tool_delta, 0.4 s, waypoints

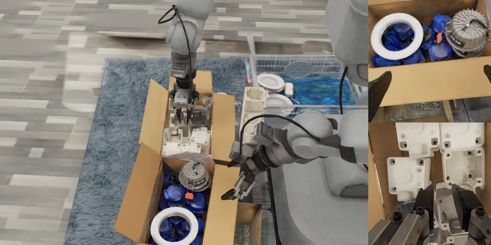R -9 985 912, -2 99 -16, -99 0 15, 23. L 101 915 622, -55 83 12, 22 1 98, 100. Camera 1160, -1 74 68, 100 1 0

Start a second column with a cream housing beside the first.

R504508511501501491501
